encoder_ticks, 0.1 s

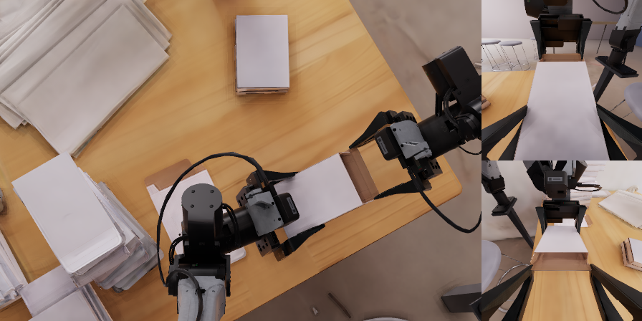R joints 0 95 53 -36 -61 -76, 296 -163 119, 10 87 -47, 99 -12 -1, 82. L joints -32 123 60 32 63 27, 310 -57 80, -13 -96 -23, -99 13 2, 86. Camera 206 120 1264, 17 -11 -98, -52 -86 0
2045,3126,2648,1636,1352,1185,82,1688,3442,2725,2412,2764,2356,86

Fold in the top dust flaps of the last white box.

2029,3147,2652,1617,1369,1154,79,1688,3443,2725,2412,2763,2354,83
